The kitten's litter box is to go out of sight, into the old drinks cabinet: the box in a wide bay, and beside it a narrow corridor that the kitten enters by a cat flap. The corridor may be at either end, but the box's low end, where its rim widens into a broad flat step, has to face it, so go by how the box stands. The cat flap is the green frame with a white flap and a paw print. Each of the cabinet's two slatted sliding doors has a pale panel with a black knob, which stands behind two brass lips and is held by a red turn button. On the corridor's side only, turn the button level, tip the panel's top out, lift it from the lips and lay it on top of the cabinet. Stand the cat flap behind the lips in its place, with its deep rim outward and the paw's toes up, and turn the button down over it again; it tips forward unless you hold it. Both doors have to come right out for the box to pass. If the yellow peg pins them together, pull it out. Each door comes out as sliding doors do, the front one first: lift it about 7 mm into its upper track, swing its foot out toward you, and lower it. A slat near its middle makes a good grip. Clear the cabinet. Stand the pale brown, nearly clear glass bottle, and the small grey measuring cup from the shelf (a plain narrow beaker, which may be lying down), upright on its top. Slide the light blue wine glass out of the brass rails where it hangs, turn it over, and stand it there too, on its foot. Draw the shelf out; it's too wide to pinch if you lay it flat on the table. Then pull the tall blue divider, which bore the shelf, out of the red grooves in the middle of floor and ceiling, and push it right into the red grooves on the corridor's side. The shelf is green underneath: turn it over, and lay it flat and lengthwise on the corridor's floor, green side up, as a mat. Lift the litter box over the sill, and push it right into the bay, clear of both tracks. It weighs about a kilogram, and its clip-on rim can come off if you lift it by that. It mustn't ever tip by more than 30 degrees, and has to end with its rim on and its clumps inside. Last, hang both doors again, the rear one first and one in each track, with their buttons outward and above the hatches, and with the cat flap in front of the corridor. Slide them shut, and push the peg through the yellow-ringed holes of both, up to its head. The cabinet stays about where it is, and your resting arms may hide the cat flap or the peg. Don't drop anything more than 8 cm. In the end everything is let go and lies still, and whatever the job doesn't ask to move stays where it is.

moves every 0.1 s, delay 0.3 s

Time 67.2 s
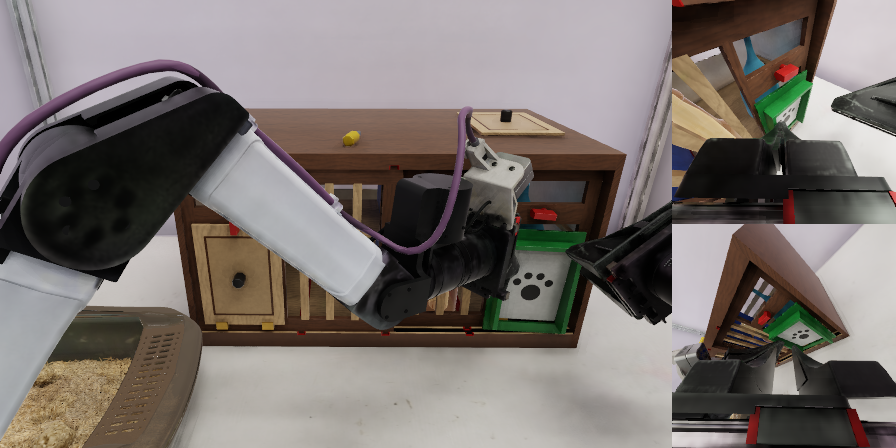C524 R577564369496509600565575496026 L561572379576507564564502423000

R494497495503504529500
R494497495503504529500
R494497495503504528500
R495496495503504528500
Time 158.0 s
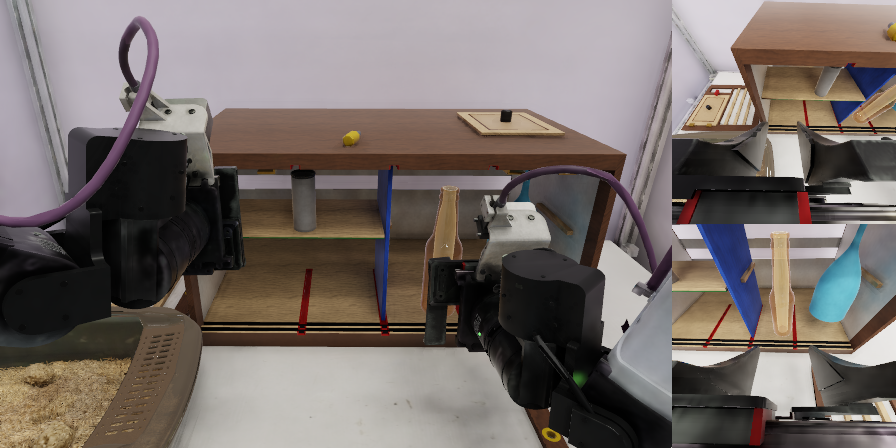C524 R545580374496505600600496504079 L470557367498508600600500502048

R496488518505500503500 L530482505518498494500
R496492513503500502500 L524478514514499493500
R496494508503500502500 L519476520511499493500
R496493507503500502500 L520481524508500495500
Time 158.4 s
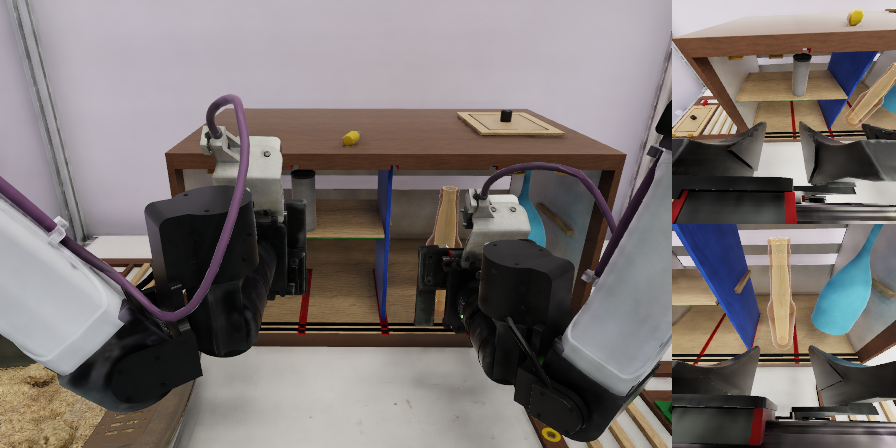C524 R544580382499502600600496501079 L484562369500494600600505500055

R496493507503500502500 L518493524505501499500
R496493507503500502500 L516500521503502501500
R497494505503500502500 L515498515503503501500
R499495503 L513496514503503500500
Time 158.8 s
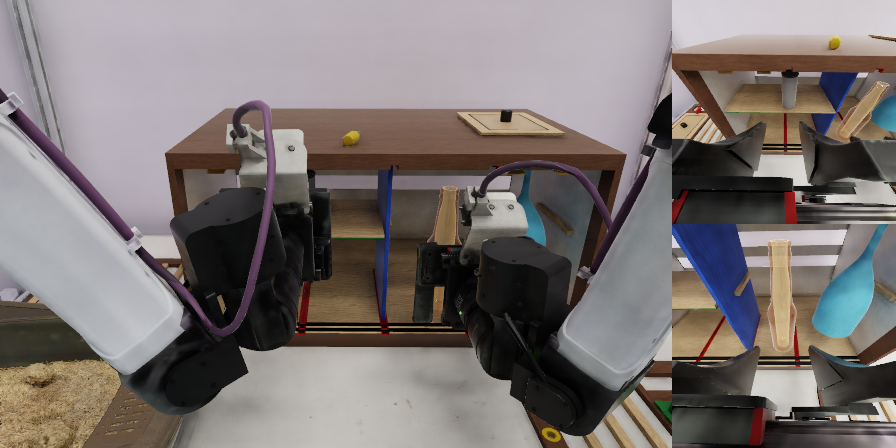C524 R544580383499501600600496501079 L489558373497486599600501503055

R500497501 L511494514503503499500
L509494515503502498500
L508495515502502499500
L509497515
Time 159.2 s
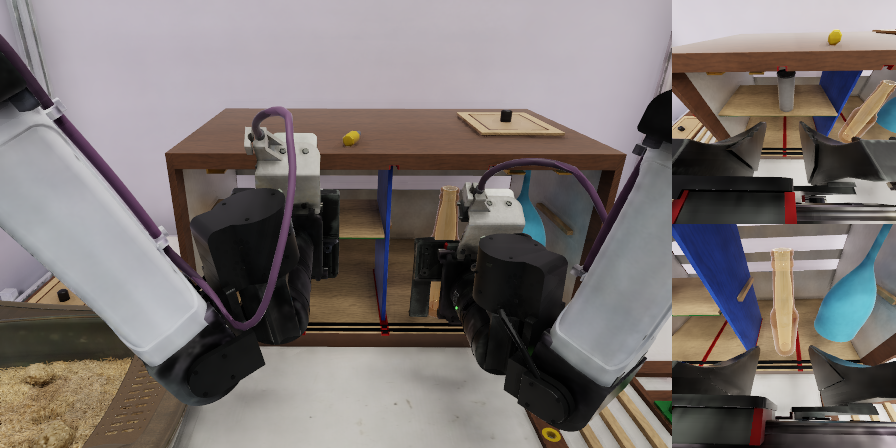C524 R543579385498499600600498502079 L490559376498486599600503503055

L509498514
L510499512
L511502509
L511503507
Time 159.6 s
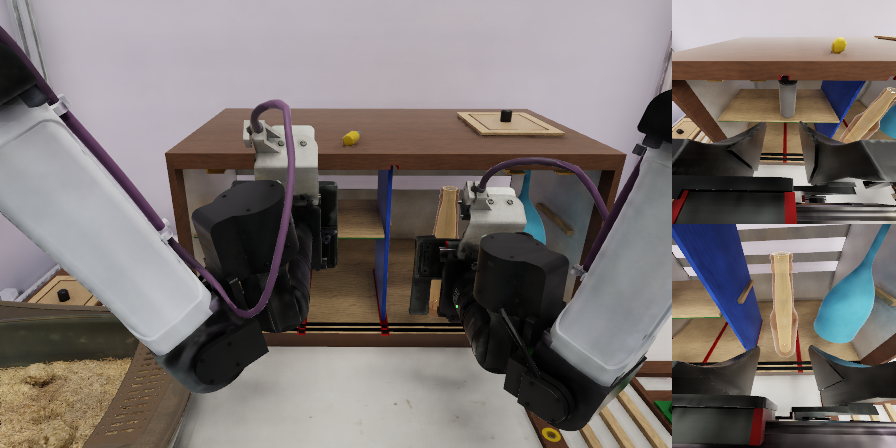C524 R543578385499498600600498501079 L490558379496484599600502504055

L511503507
L510502506
L510502506
L508502505
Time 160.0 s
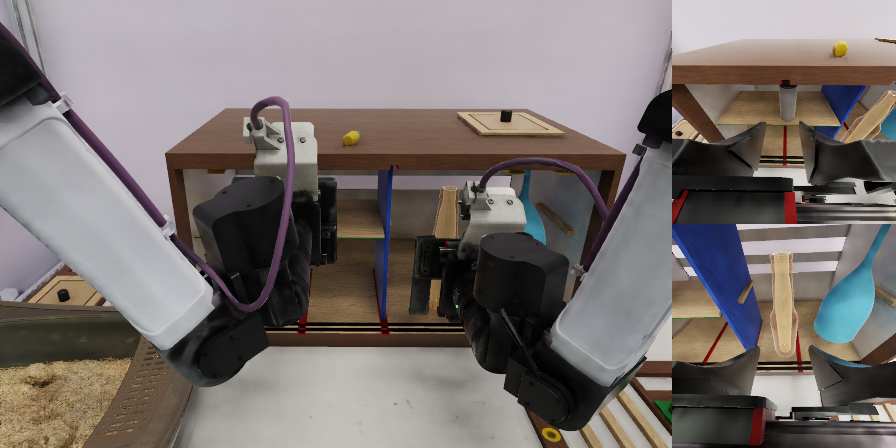C524 R543578385499498600600498501079 L490557380497484599600502504055

L505502503
L503501502
hold
hold
